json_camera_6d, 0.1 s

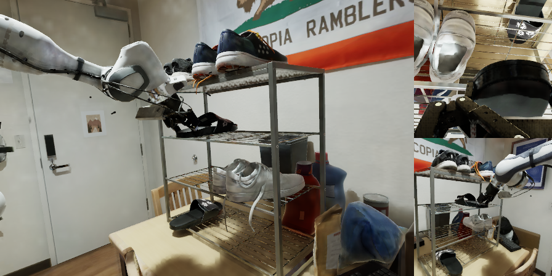R -64 -10 841, 43 74 51, -74 -3 67, 84. Camera 524, -7 -99 -12
{"arm": {"position": [-0.064, -0.010, 0.841], "rotation": [-0.510, 0.670, -0.539, -0.744, -0.030, 0.667], "gripper": 0.084}}

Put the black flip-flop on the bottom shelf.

{"arm": {"position": [-0.073, -0.042, 0.831], "rotation": [-0.506, 0.675, -0.537, -0.744, -0.026, 0.668], "gripper": 0.044}}
